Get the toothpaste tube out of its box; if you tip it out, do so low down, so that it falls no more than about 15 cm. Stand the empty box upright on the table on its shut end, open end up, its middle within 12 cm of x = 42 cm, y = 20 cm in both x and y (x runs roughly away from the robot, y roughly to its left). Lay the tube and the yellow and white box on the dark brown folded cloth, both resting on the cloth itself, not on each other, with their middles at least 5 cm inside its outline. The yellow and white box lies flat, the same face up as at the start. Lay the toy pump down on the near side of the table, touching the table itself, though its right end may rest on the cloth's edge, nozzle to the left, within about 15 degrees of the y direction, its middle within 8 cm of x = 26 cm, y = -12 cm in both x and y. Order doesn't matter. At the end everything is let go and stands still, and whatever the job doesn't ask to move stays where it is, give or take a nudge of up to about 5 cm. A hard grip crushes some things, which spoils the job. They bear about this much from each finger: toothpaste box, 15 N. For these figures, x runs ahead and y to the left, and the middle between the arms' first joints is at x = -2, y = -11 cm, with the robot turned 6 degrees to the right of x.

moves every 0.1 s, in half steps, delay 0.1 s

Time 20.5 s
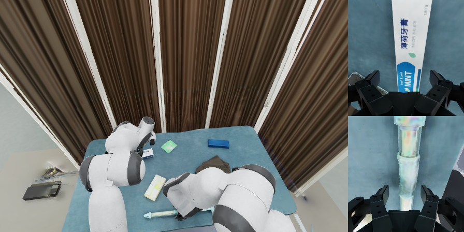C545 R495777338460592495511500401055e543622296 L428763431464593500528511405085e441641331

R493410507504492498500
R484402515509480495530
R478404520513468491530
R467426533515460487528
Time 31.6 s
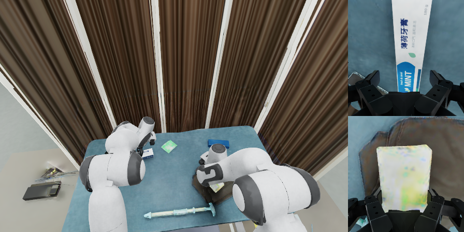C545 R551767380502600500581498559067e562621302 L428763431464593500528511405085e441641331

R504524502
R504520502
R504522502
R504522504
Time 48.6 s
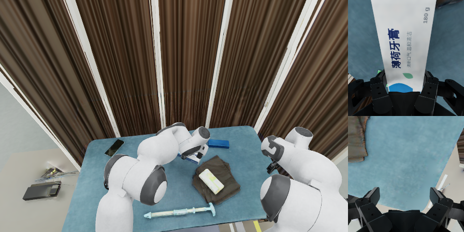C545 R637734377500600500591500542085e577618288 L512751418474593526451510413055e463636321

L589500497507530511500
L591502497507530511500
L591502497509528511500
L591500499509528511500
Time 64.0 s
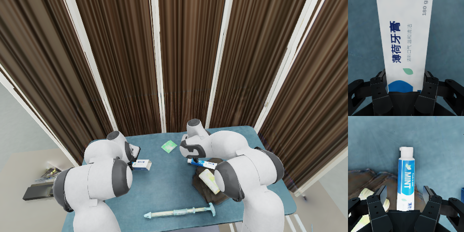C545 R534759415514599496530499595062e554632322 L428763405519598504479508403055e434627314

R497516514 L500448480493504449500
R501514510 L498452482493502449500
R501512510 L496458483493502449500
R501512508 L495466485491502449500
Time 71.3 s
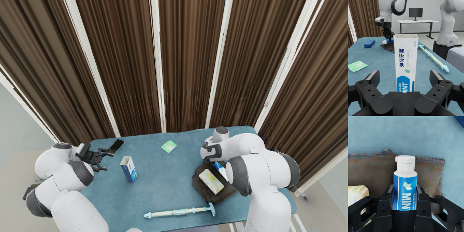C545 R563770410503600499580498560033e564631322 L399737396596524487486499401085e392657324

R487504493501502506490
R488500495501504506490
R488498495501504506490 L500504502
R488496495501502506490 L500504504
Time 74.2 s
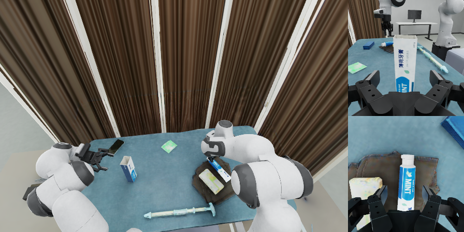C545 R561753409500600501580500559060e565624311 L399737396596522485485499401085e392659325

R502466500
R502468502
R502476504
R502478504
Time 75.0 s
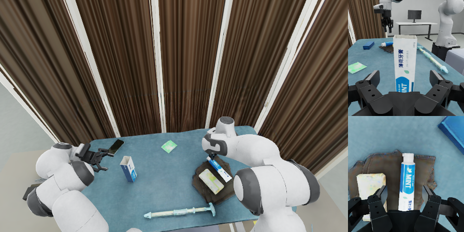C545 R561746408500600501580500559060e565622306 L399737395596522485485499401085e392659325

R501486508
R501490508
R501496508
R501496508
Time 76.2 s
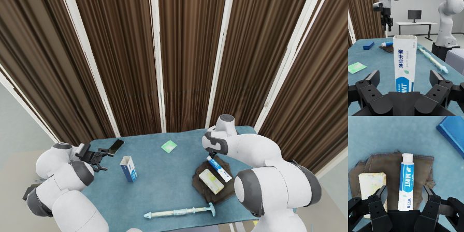C545 R561743409500600500580500560060e565622305 L399737395596522485485499401085e392659325

R500504504
hold
hold
hold
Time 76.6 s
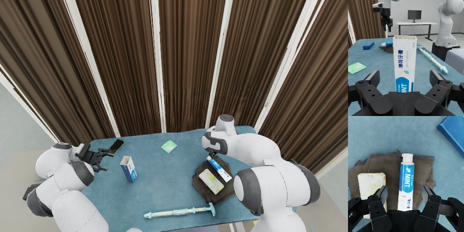C545 R561744409500600500580500560060e565622306 L399737395596522485485499401085e392658325

hold
hold
hold
hold
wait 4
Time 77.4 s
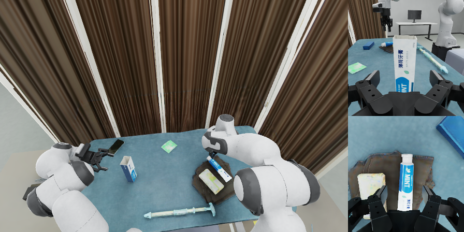C545 R561744409500600500580500560060e565622306 L399737395596522485485499401085e392658325

hold
hold
hold
hold
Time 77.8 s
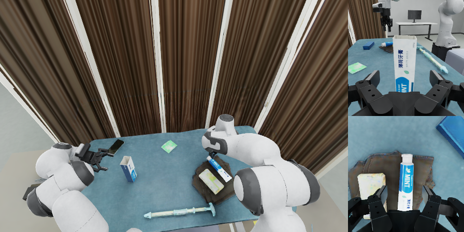C545 R561744409500600500580500560060e565622306 L399737395596522485485499401085e392658325

hold
hold
hold
hold
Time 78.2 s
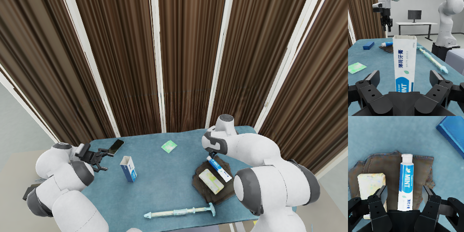C545 R561744409500600500580500560060e565622306 L399737395596522485485499401085e392658325

done
